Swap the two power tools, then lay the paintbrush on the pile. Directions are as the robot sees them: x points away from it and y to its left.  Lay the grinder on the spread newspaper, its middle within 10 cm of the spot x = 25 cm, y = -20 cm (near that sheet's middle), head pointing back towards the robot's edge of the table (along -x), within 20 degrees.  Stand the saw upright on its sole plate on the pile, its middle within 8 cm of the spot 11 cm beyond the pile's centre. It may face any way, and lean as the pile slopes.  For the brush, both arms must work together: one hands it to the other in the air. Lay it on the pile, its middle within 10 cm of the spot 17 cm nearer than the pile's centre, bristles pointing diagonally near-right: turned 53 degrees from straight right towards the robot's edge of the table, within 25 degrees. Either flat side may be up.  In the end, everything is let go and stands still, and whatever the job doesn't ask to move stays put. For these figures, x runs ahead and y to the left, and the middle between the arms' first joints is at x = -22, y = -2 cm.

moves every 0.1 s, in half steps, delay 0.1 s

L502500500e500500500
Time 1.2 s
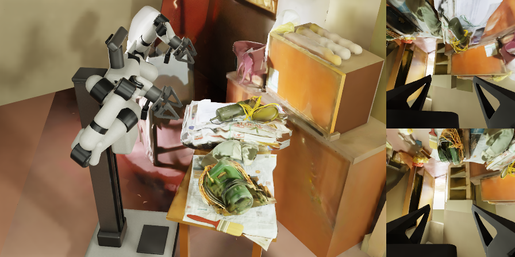C534 R488704577579560491509502600089e403727545 L502706700577563491512500599089e424726748

L506500501498500500500e504500502
L513498505496496502500e508500501
L521500508492496505500e514498503
L527496511490494503500e518498502
L536498515490492503500e520498502
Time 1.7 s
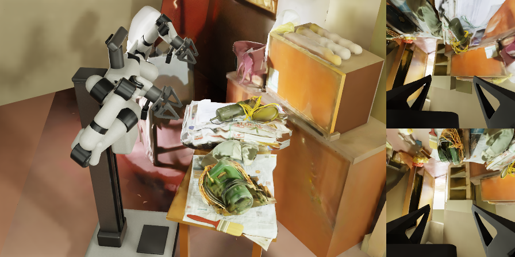C534 R488704577579560491509502600089e403727545 L505707701575565491509504600089e426726749

L539498512488492505500e524496504
L544500514487492507500e528496503
L548500513487490507500e530496503
L550502513487488507500e532494503
L553506511487488509500e534494503
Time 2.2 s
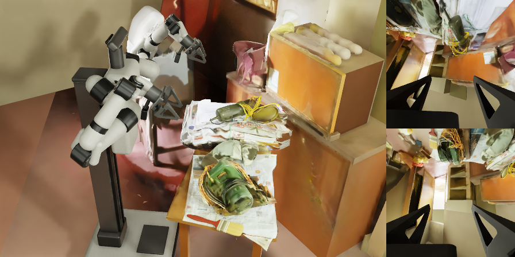C534 R488704577579560491509502600089e403727545 L517709705571570490501514599089e433725750

L555510509487490511500e536492502
L555512507489490511500e538490500
L557514504489488511500e538488500
L556520500491488513500e538488498
L554524497493488513500e538486498
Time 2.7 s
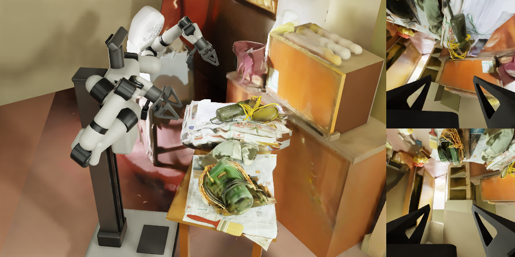C534 R488704577579560491509502600089e403727545 L531716706562578490489522597089e442722750

L551526491495490513500e538484496
L547530489497490514500e538480496
L543532486499490514500e536478494
L539532484501490514500e534478495
L534536482503490514500e533478493
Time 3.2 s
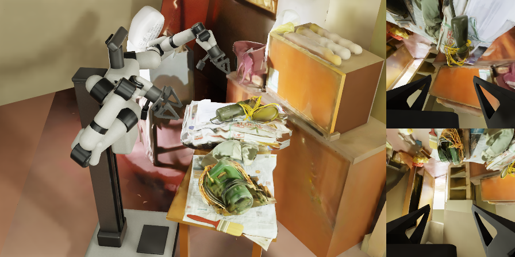C534 R488704577579560491509502600089e403727545 L542727703551586494477520595089e451718749

L530538483507490511500e531476493
L524538481509492511500e529474491
L518538482509494511500e527474491
L514536482511494511500e525474489
L508536483513494509500e521474490
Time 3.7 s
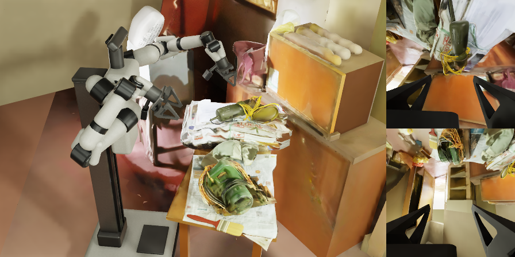C534 R488704577579560491509502600089e403727545 L546740699539592505469508595089e457712747

L505534485513496507500e517474490
L503534492515496507500e515474490
L499532494515496507500e513476491
L497528494513496505500e511478491
L496524496512498503500e509480493
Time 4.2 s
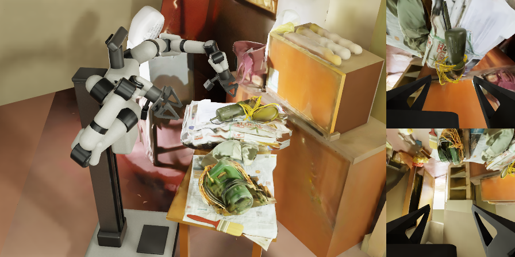C534 R488704577579560491509502600089e403727545 L545750697532593518466493594089e461707745

L496522498512498503500e507482493
L496518498512498501500e507484493
L496514500510498501500e505486493
L496510500508498501500e504488496
L498506500e504492496
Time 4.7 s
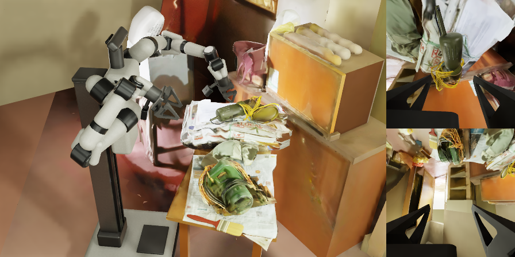C534 R488704577579560491509502600089e403727545 L543756698529592528465483592089e462703744

L500502498e502494498
Le502496498
hold
hold
hold
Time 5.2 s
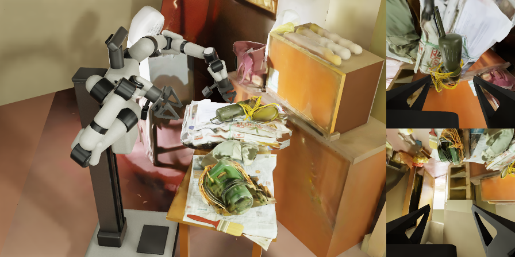C534 R488704577579560491509502600089e403727545 L543757698529591528465482592089e462702743

hold
R502500500e502500500
R506500499e504498498
R514502501504498502500e510496495
R522502502504496502500e513492493
R530502503506496503500e519488490
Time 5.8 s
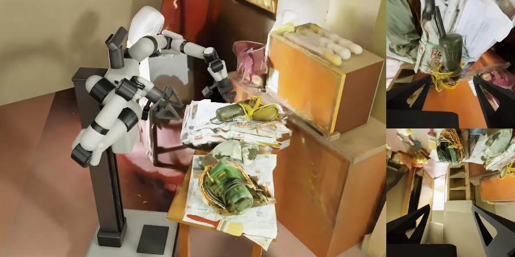C534 R490705577579561494508500600089e405727544 L543757697529591528465483592089e462702743

R537502506506494503500e523484488
R541504508506494503500e527484487
R545502508506494503500e529482487
R549504509506494503500e531478487
R553506511506494503500e533474487
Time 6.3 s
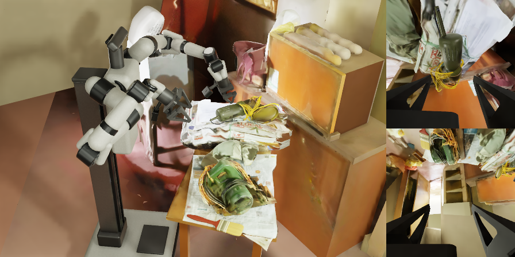C534 R501707579576565502502495600089e411723541 L543757697529591528465483592089e462702743

R555508511507494505500e533472487
R558510512507492505500e535468486
R558512512504492504500e533464489
R556516513503494506500e533462489
R554520513503494506500e533460491
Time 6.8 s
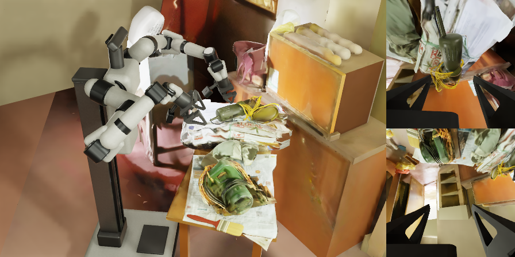C534 R515713582571570510496489599089e419715538 L543757697529591528465483592089e462702743

R552520513500494504500e529458493
R549524509498492504500e527456493
R543528508499492506500e526454495
R539528504497494506500e522452498
R532530503494494505500e518452498
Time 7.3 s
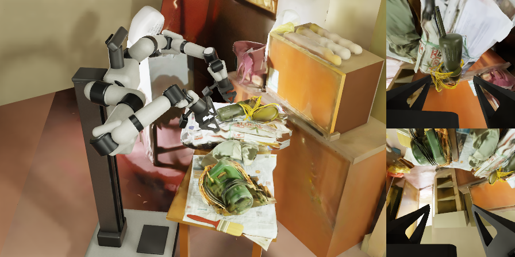C534 R526722585565575515490488599089e426706536 L543757697529591528465483592089e462702743

R528530499494494505500e514452501
R522532496494494505500e510454501
R515534492492492505500e506454503
R509532489492492503500e502456504
R503532486492494503500e498458504
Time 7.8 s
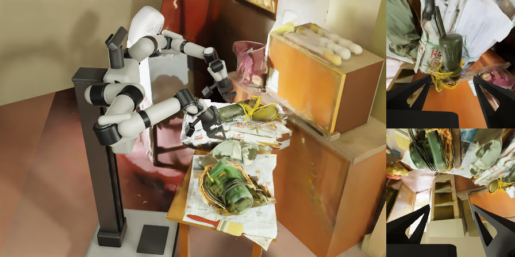C534 R530734584559579516484492598089e429695537 L543757697529591528465483592089e462702743

R496534482492494505500e495458507
R488536483493492507500e493462507
R488528481492492503500e491464507
R488522479492494501500e489466507
R480528480492494505500e489468507
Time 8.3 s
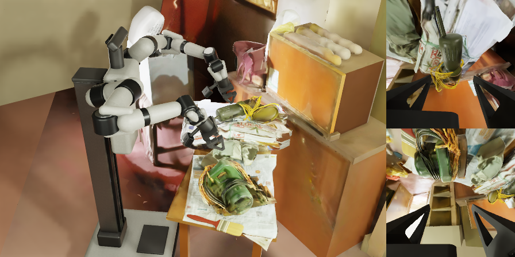C534 R527743580554583515478497598089e427687538 L543757697529591528465483592089e462702743

R476526482495494507500e489474507
R480514486496494502500e489476507
R486510481496496500500e489478507
R480518486496496504500e490484505
R483514492e492488505
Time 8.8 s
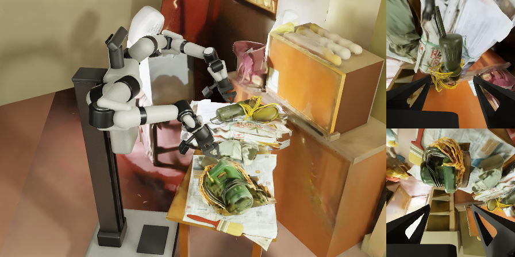C534 R521750577548586515474498596089e425682539 L543757697529591528465483592089e462702743

R489506493498498500500e492488505
R493502495e496492504
Re498498502
hold
R502496502
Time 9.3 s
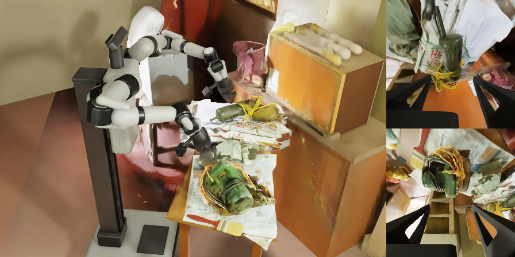C534 R519751576547587514473499596089e424680540 L543757697529591528465483592089e462702743

hold
hold
hold
R508506501502498498476 L506508503504500504500
R514514503502498496476 L511518505509498505500
R529528511503498490488 L519536506515494511500
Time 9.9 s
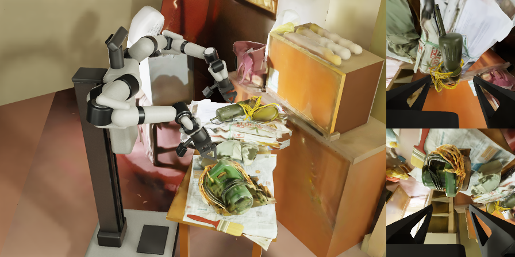C534 R520751576549586515471500596063e425683539 L545758699528591531464480591089e465703741

R541542512505498487500 L522548504518492516500e546512459
R550552513507498485500 L529552505518492518500e553506450
R554556515506500483500 L535538505520492514500
R548554517506500483500 L535530505517494510500
R542550516505500487500 L522540502513496511500
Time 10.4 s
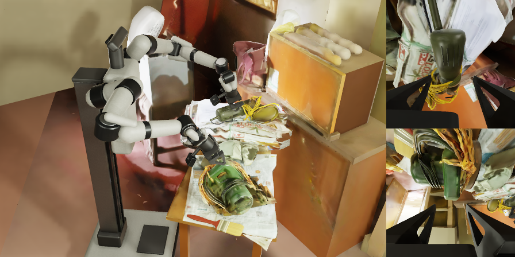C534 R531763579560578519470500595064e430696538 L551770702512588547461461583089e474707732

R533544509503500494500e520552504 L515538509509498507500
R527538507e521542506 L510536515506500503500
R521534508 L506536516e509484485
R523526510 L502540518e507478487
R517532508 L504530520
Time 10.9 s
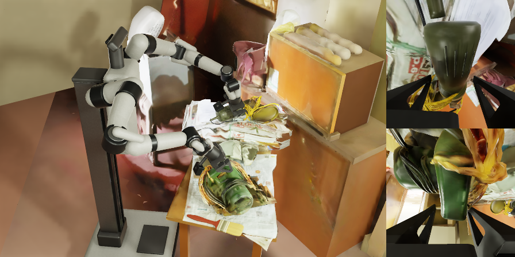C534 R539772581563575520470500596064e434708539 L551782706507585551463454581089e479707726

R511536507 L514516515
R507528505 L507518507
R501522506 L502516504e507486487
R498512504 L500510500e507482489
R496510500
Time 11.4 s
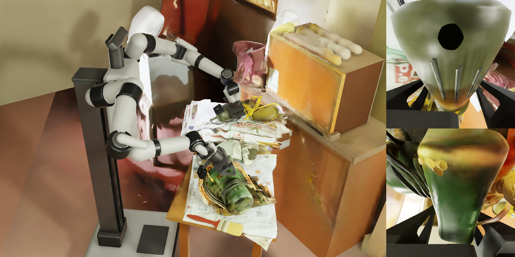C534 R541776582563575520470499596064e436714540 L553786710508585552462454580089e479706725

R496508498 L505492493
R496508498 L501500494
R496508500 L499502494
R496508500 L500500496
R496508498 L500500496
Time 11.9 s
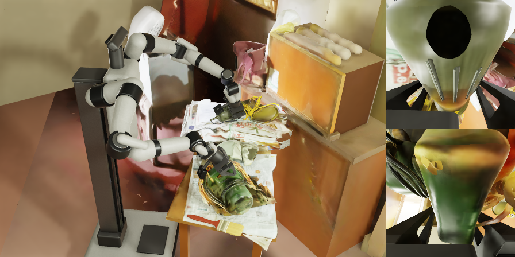C534 R541777582563575520470499596065e436714540 L553785709509585552462454580089e480704724

R496508498 L500500496
R496506498 L500500496
R496506500 L500500496
R496506500
R496506500
R496506500
R496506500
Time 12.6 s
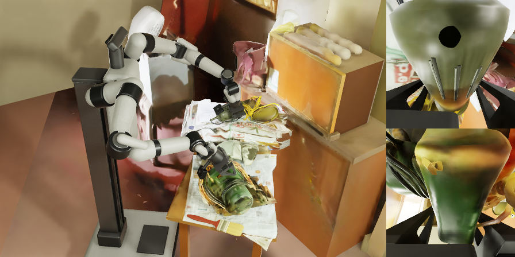C534 R541777582563575520470500596065e436714540 L553785709509585552462455581089e480704724

R496506500
R498504498
hold
hold
hold
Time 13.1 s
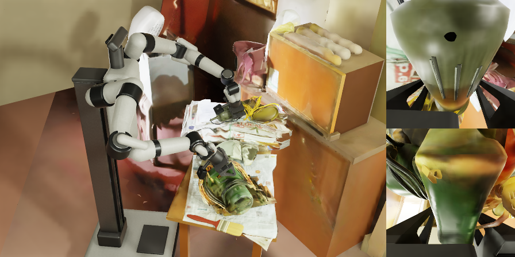C534 R541777582563575520470499596065e436715540 L553785709509585552462455581089e480704724

hold
R498502502500500500485 L500500500500500500460
R496500502500500498485 L500500500500500500460
R496500502500500498491 L500500500500500500460
L500500500500500500460e503492494
L500500500500500500460e503492494
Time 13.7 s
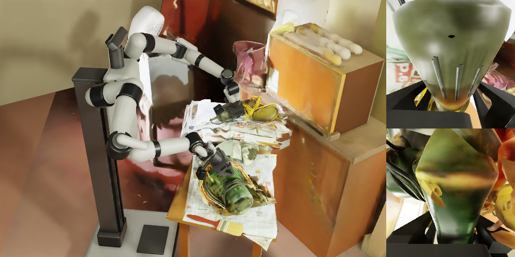C534 R540778582562576520470499596048e436715540 L553785709509586551462456581073e480704724

R502496500 L502498500500500500460
L502494500
L504490500
L506476501
L508464501
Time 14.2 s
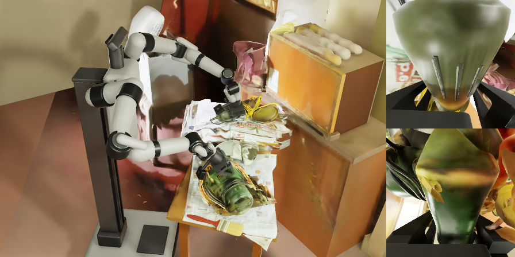C534 R540778582563575520470499596048e436715540 L553785709508586550461456581073e480702724

L512448501e505456487
L520434502e505448485
L529412505503502494490
L529400505505502489490
L519386512505498489490
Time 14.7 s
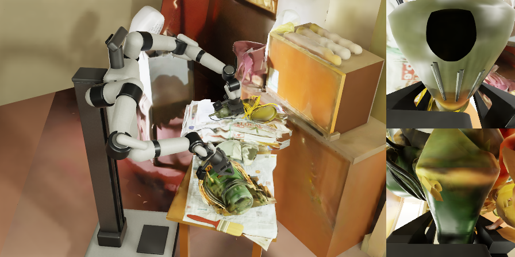C534 R540778582563575520470499596048e436715540 L552779707504588548465456583073e479696723

L508380523505494489490e475422509
L492382543507486487490e461412516
L485382554505478485490
L476390563500466484490
L465400572500458484490
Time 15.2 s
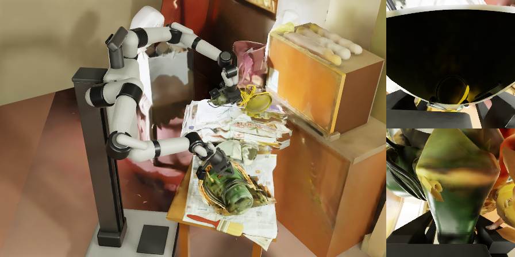C534 R540778582563575520470499596048e436715540 L544762712499589546453459578073e471683728

L454412581501456486490
L450418583501454488490e426434523
L454414579501454488490e425436516
L461408572500456484490
L465404570500456482490
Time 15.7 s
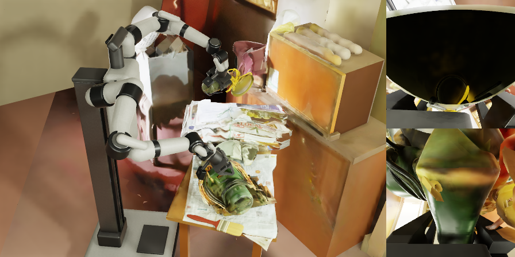C534 R540778582563575520470499596048e436715540 L527752728484590539426462556073e455672735

L453412571499454486490
L447424574499454488490
L443426576499454488490
L455428569499460488490
L462430558501464488490
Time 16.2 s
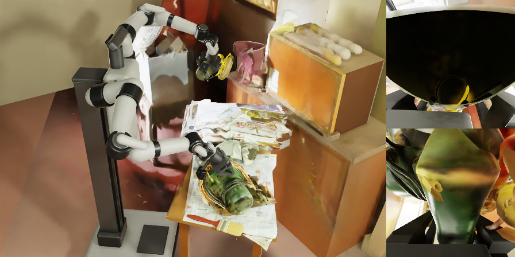C534 R540778582563575520470499596048e436715540 L512740743474593527409467525073e439666739

L478444540503476490490
L485452530501484492490
L501464514501494492490e483486492
L507468509503498494490e491488491
L517464510505500491490
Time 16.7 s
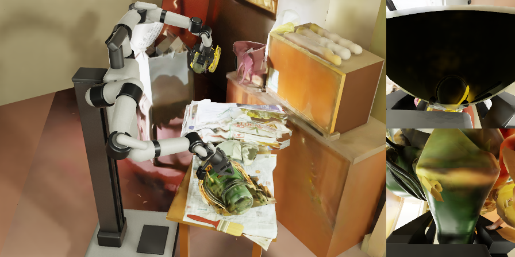C534 R540778582563575520470499596048e436715540 L505737748470593522406467513073e432665739

L524462504505502489490
L522464504505502489490
L519464506505502489490
L519464506505500489490
L519466506505502489490
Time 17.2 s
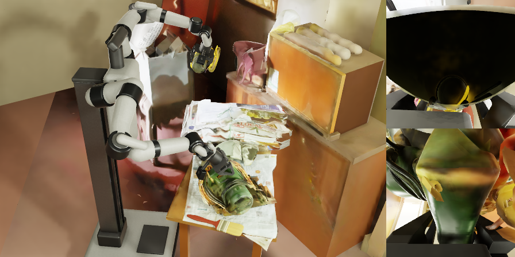C534 R540778582563575520470499596048e436715540 L506737748471593522406468513073e432664739

L519468506505502491490
L519468506505502491490
L519466506505502491490
L519468506505500489490
L519468506505500489490
L517466506505500491490
L517466506505502491490
L519468506505502491490
L519468506505502491490
L519468506505502489490
R500500500500500500460 L517466506505502489490
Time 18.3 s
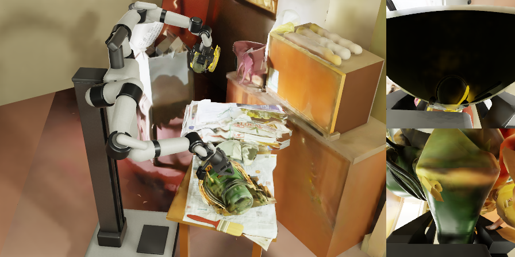C534 R540778582563575520470499596048e436715540 L506737748471593522406468513073e432664739

R500500500500500500460 L517466506505502491490
R500500500500500500465 L517468506505502491490
R500500500500500500464 L519468508505502491490
R500500500500500500464 L519468508505502491490
L519468508505500491490
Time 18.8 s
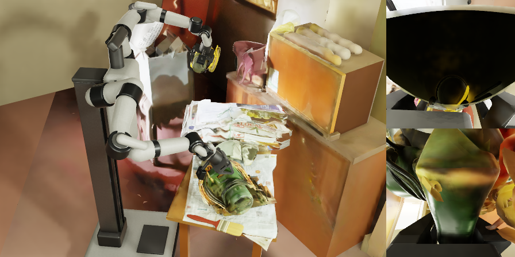C534 R540778582563575520470499596037e436714540 L506737748471593522406468513073e432664739

L517468510505500489490
R502498500 L517468508505500491490
R502496500 L517468508505502491490
R506490501500498498490 L519468508505502491490
R506484501 L517468508505500491490
R510478501500498496490 L517468508505500489490
R514470503499498494490 L517468508505500491490
R520458504499498490490 L517468508505502491490
R525446506499498488490 L519468508505502491490
R531430507498496484490 L519468508505500491490
R539416508500496480490 L517468508505500489490
R549402509500496478490 L517468508505500491490
R558386512499496474490 L517468508505500491490
R561370512499496470490 L519468508505502491490
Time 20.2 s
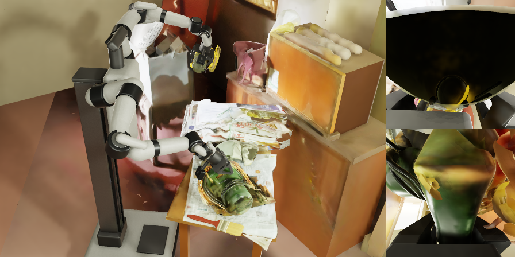C534 R539778581562576519470500595037e436713540 L506737748471593522406468513073e432664739

R568356513499496466490 L517468508505500491490
R570338515498494464490 L517468508505500491490
R574326517500494462490 L517468508505500491490
R572316515500494462490 L517468508505500491490
R566312516500494464490 L517468508505500491490
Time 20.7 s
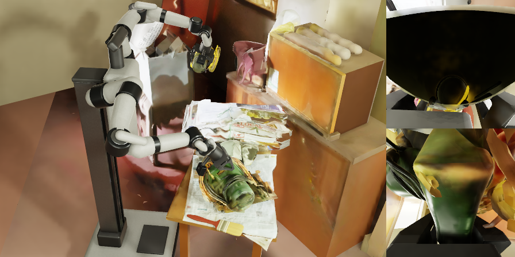C534 R541769582564575519470501595037e436709539 L506736748472593522406469513073e432664739

R556310517499494466490 L515472509505500491490
R552308513497496468490 L509482507504500496490
R548308517497496468490 L502494504
R548306521499496468490 L500498504
R548310537499494468490
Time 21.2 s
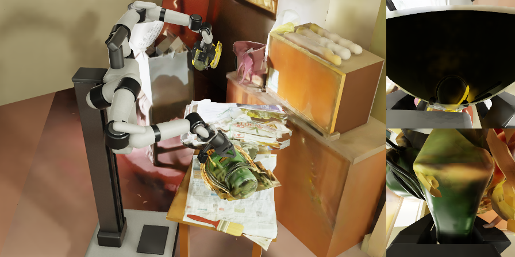C534 R541753583563575520469501595037e437701539 L508733749475594524405472512073e431664739

R549314547499494466490
R549324567501494468490
R548330580503494468490
R548340596505492469490e546474521
R549350604507492471490e555478527
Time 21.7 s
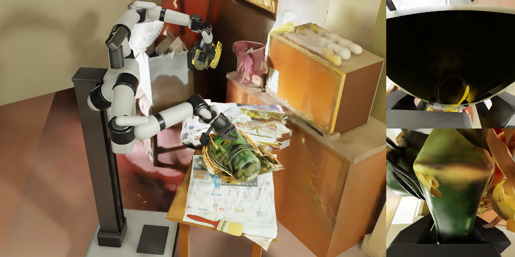C534 R544738594565574520467503594037e443699542 L508733749475594524405471512073e431664739

R548362616507492473490
R549364624507492473490
R549366632509494473490
R550364634509494473490
R546366636511492473490
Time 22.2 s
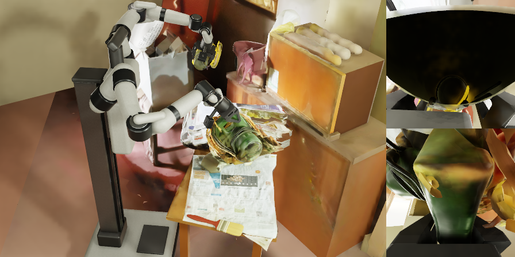C534 R548734619562574524463501593037e457701551 L508733749475594524405471513073e431664739

R542368639511492473490
R538372641514494475490
R536374643516494476490
R536374643518494478490
R533376645518494478490
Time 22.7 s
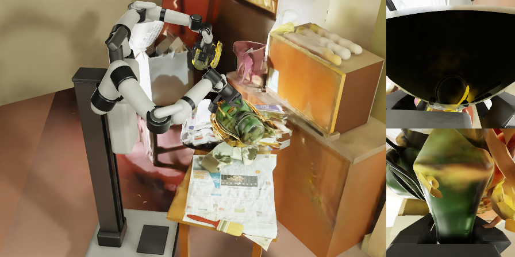C534 R553732645561574528460499592037e472702565 L508733749475594524405471513073e431664739

R529378648518494478490
R525382650518492480490
R523386650518492480490
R523386650520494480490
R521388651520494482490
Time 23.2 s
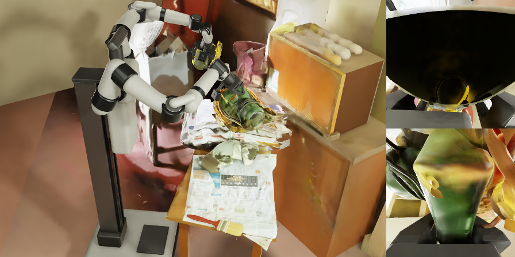C534 R557732672559574532457496590037e482702585 L508733749475594524405471513073e431664739

R519390651520494482490
R515394651520492482490
R509396654520492484490
R503402648521492486490
R498408643520490484490
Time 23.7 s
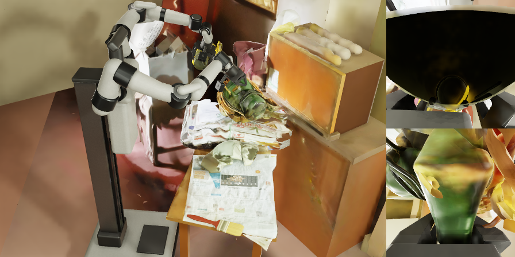C534 R562734695559574533456495590037e486700606 L508733749475594524405471513073e431664739

R497414631520490484490
R498422621521492486490
R496428605519494486490
R497430595519494486490
R494434583519494486490
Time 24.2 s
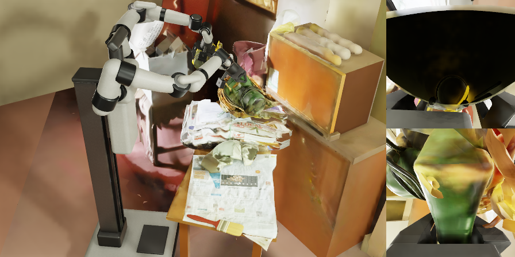C534 R563739709559573534455494589037e485699622 L508733749475594524405471513073e431664739

R492438577519494486490
R491444567517492488490
R492448559517494490490
R495454547515496492490
R498458540513496493490
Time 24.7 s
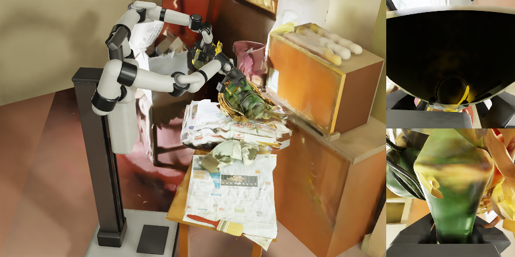C534 R564748710558574534456494590037e484700625 L508733749475594524405471513073e431664739

R502460536513498493490
R501466530511498493490
R500500500500500500490
R500500500500500500490
R498496502
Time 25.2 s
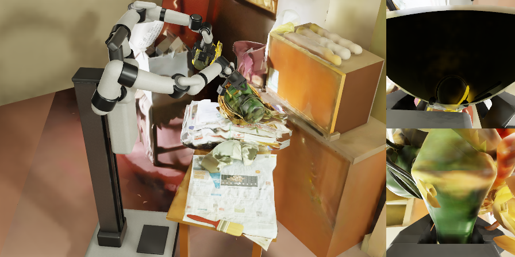C534 R565749709558574534457493590037e484702625 L508733749475594524405471513073e431664739

R498494504
R497496506
R497494506500498500525
R496496504500498500525
R498496504502498500523
R497494506502498502505
R497496506
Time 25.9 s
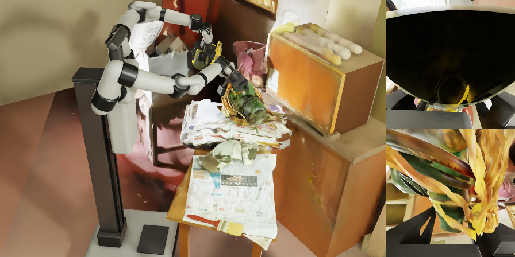C534 R565749709559574534457493590060e484702625 L508733749475594524405471513073e431664739

R497496506
R497494506
R497494506
R496494504
R498496504
R498496504
R496496504
R497494506
R498496504
R498496504
R497494506
R496494504
R497494506
R498498502
R498496504
R496488502
R492478501
R488458499
R485446491
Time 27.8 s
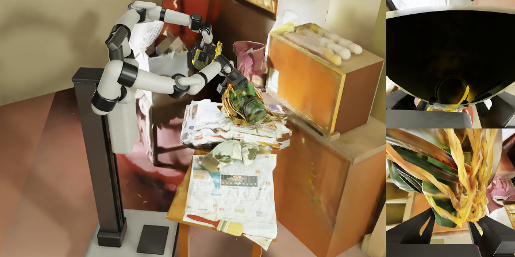C534 R564745709559573534457493590060e484701623 L508733749475594524405471513073e431664739

R485434487
R481430488
R481440472500502500500
R480452456498504500500
R482476421496508502500 L501498486500496500490e503488488
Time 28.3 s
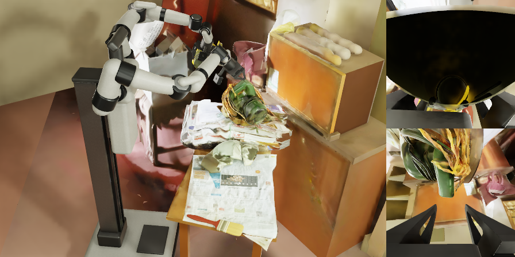C534 R558730705559573534458493590060e485700613 L508733749475594524405471513073e432663738

R484490399496512502500 L501496474498492500490e506486483
R482500383498514504500 L508488437494482501490
R482508377498516504500 L515482412494474499490
R479508373496518504500 L509484389492468503490
R476506376496518504500 L508488375490466505490
